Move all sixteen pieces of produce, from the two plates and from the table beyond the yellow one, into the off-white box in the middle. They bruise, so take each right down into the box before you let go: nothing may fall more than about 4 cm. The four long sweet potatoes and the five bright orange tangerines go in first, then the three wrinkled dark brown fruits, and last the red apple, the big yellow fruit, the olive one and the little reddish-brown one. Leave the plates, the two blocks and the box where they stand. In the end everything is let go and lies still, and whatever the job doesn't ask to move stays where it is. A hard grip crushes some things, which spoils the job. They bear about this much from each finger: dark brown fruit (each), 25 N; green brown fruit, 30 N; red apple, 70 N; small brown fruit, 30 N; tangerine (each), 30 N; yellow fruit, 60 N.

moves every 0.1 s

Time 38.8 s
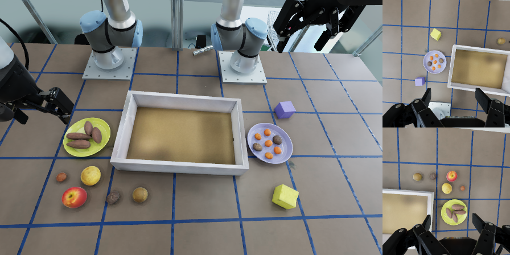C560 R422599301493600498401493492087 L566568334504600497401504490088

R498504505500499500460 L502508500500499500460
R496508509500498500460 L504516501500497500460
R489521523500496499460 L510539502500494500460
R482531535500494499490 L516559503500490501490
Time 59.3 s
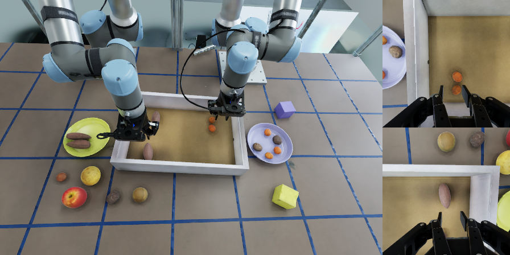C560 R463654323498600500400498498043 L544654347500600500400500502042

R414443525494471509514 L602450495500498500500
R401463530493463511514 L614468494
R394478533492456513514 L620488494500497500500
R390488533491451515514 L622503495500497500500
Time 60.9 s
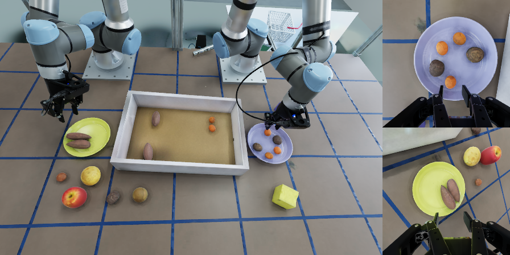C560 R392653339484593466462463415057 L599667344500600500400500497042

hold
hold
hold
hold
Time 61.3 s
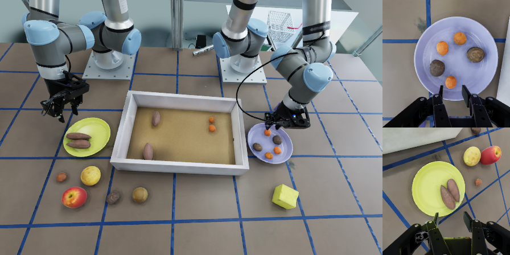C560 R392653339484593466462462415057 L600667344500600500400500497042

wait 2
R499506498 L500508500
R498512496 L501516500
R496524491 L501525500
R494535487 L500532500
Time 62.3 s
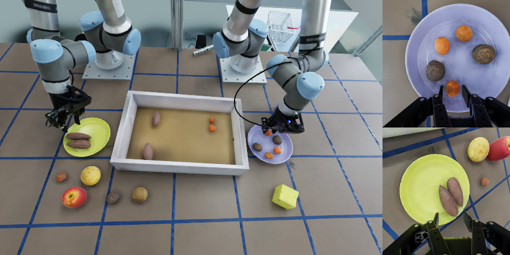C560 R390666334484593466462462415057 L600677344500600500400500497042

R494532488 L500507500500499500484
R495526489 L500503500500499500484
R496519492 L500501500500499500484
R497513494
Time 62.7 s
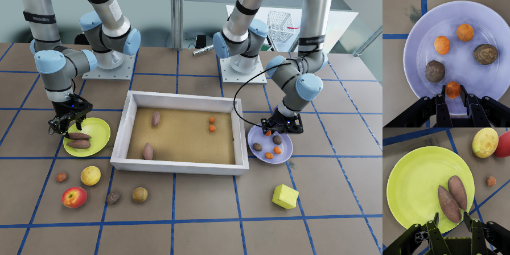C560 R389673332484593466462462415057 L600678344500600500400500496029

R498509496 L500491500500500500493
R499506497 L500482500
R499503498500499500464 L500463500
R499501498500499500464 L500447499
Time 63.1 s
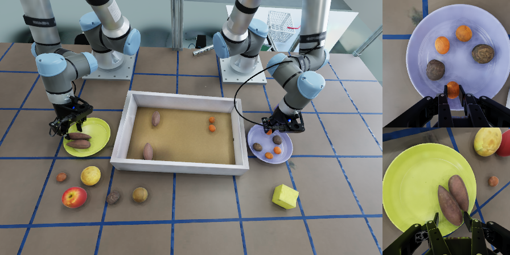C560 R388675331485593466462462415057 L600674345500600500400500496026

R499499498500499500464 L500447499
R499499499 L500451499
R500490500500500500473 L500464499
R501481502500500500483 L500476499
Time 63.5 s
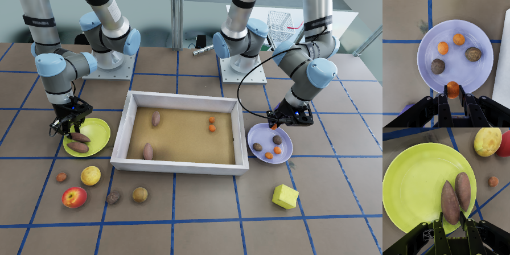C560 R388674331485593466463463415038 L600663345500600500400500496026

R502462504500500500483 L501485499
R503447505500500500483 L501491499
R503447505 L501495499
R502451505 L500497499
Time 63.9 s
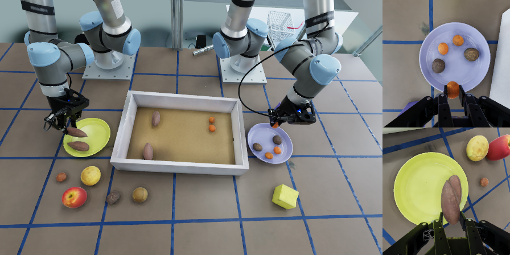C560 R389664332485593466463463415038 L600660345500600500400500496026

R502464504 L500498499
R501476503
R501485501
R500492500
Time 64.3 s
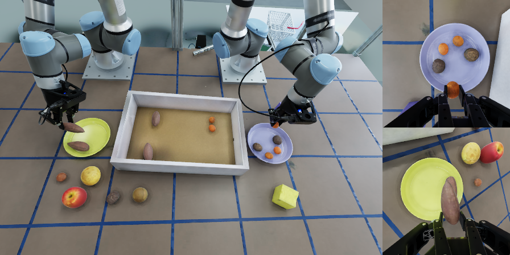C560 R389658333485593466463463415038 L600660344500600500400500496026

R500495500
R500497500
R500498500
R500498499
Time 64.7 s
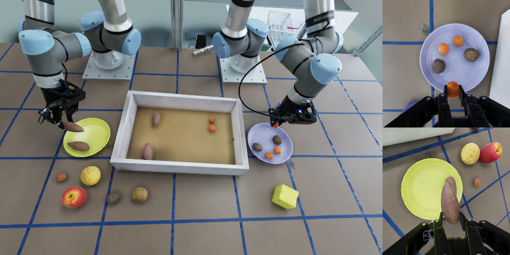C560 R389657333485593466463463415038 L600660344500600500400500496026

hold
hold
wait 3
R501493501500503499490 L500492500
R502485501501506498490 L500484500
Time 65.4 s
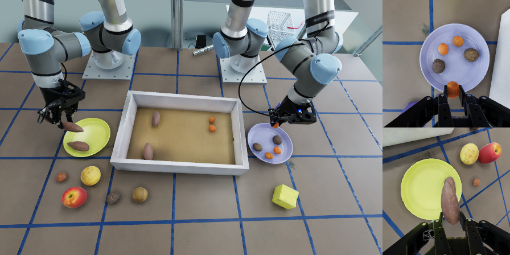C560 R389656333485593466462463415038 L600659344500600500400500496026

R521473506502514496490 L485466498500501500500
R539463511504520494490 L471450496
R566465519505529492490 L442451492500502499500
R587469525507535490490 L418455489
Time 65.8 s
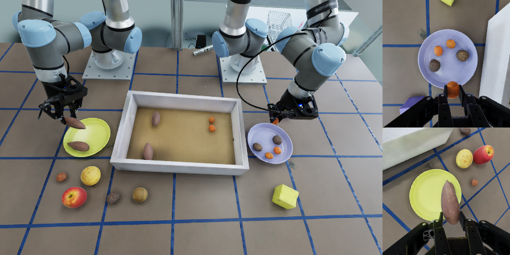C560 R398649335485594471448467421038 L593650343500600500400500497026

R602479530508541488490 L399468487500503499500
R611487533509545487490 L387480485500503500500
R616492534509548487490 L382494485500503500500
R619496535509550486490 L379507485500503500500
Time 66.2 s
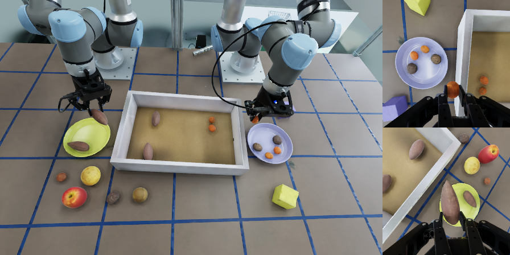C560 R424645342487598483420480444038 L568644339501600500400501500026

R620499536509549487490 L388530486
R621500536509548487490 L397550487
R621505536509543488490 L421568490
R620510535508539489490 L442579493
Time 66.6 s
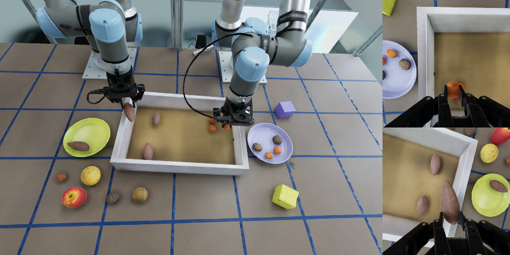C560 R453644350494600494403492479038 L543654335501600499400501501026

R614526533507530492490 L464576496
R608541531505523494490 L480571500
R587557526503514496490 L490556501
R568569520502508498490 L495543501
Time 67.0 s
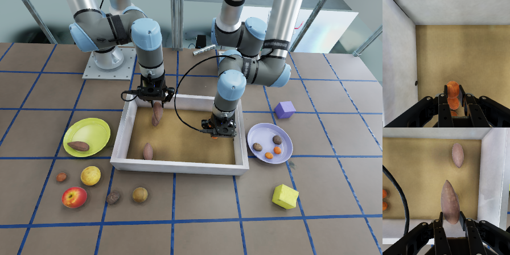C560 R478653357499600499400499499038 L536671334501600499400501502026

R544569514501504499490 L498528501500501500514
R526567509 L499517501500501500514
R513555507 L500509501500501500514
R506542504 L500505501500500500514
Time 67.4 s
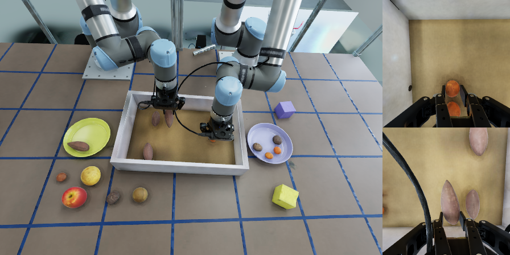C560 R487668360499600500400499502038 L536676334501600499400501502037

R503528503501500500517 L500503501500500500506
R501517502501500500517
R500510502501500500517
R500506501500500500517
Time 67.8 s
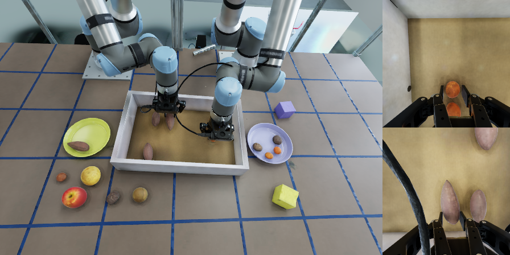C560 R487673360499600500400499502047 L536677335501600499400501502040

R499504501500500500515
R499503501
hold
hold
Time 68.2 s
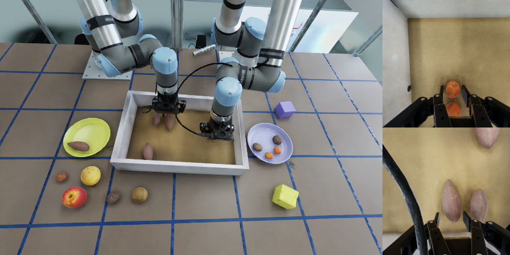C560 R487674360499600500400499502054 L536677335501600499400501502040

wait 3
R500492500 L500491499
R500485500 L500484499
R498464498 L502463499
R495445496 L504444498
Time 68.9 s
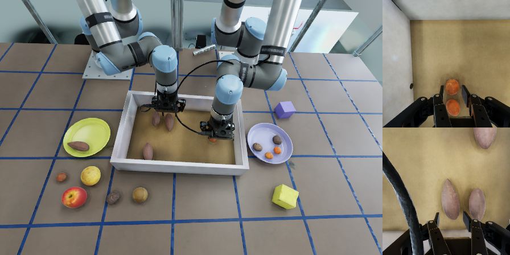C560 R487671360499600500400499502054 L536673335501600499400501502040

R479430489500499499500 L517425496
R463420483500498499500 L530412494
R442427475500490499500 L554418490500501500500
R425438468500482500500 L573427486500502500500
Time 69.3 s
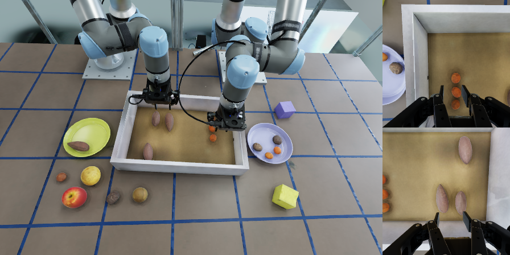C560 R479654357500600501400500499054 L542655333501600499400501502040

R411456463500471500500 L592448483500503500500
R402471459499461500500 L604466481500504500500
R397482457499451500500 L611481480500505500500
R394491458500444500500 L615491479500505500500
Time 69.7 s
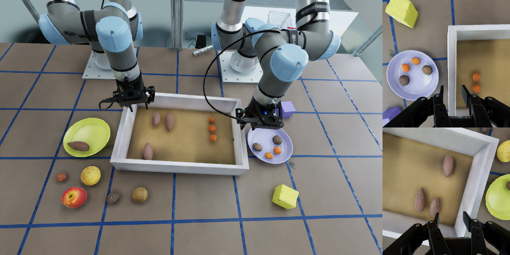C560 R456645347499600500405499470054 L566645329501600500400501506040

R393495457500438500500 L615503479500505500500
R392497457500434500500 L615514479500505500500
R390499456500432500500 L602534482500505500500
R387500453500430499500 L589551484500505500500
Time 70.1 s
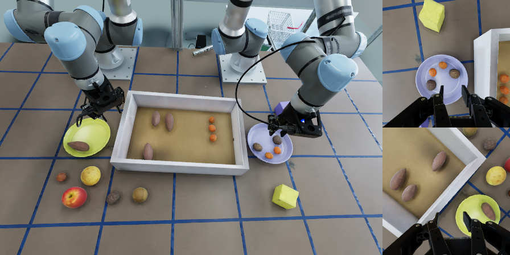C560 R433645337499600500430500429054 L593647324501600500400501510040

R388505454500432499500 L564560489500504500500
R389509455500433500500 L543564493500504500500
R402516460500441500500 L525555497
R415523466500448500500 L513544499
